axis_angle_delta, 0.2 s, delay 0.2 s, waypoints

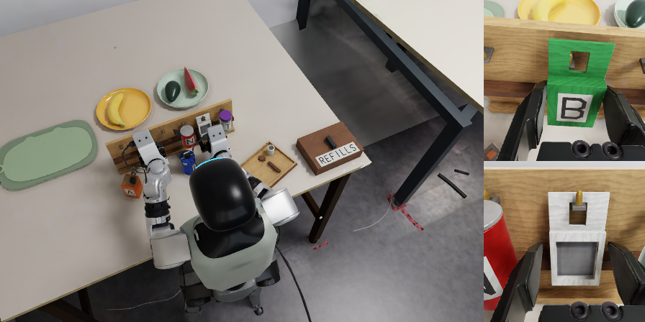R 429 -84 94, 100 6 0, 6 -100 1, 56. L 409 111 116, 92 4 -40, 5 -100 1, 46. Camera -331 101 1104, 49 -21 -84, -38 -93 1

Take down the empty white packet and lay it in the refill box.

right position: 0.1 -0.3 0.0; rotation: 0.61 -0.79 -0.04 0.1; gripper: 0.0
left position: 0.7 0.6 -1.4; rotation: 0.20 -0.98 0.07 4.0; gripper: 0.0
